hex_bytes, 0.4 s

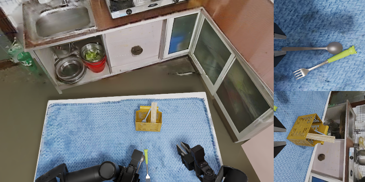R 207 1049 285, -41 50 77, 89 0 47, 18. L -35 1203 166, 6 99 13, 93 -1 -37, 23. Camera 1285, -1 87 50, 100 1 0

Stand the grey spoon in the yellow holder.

800800800800800800D3D7BB84487381C7527D4C69
